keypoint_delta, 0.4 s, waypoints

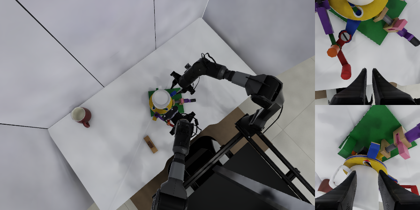R 94 869 257, -41 89 -21, 74 19 -65, 33. L 120 873 92, 9 97 23, 73 -22 64, 8. Camera 1022, 0 98 20, 100 0 0

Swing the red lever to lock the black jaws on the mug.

R511540516508503486487484476 L503504501496501496501498503
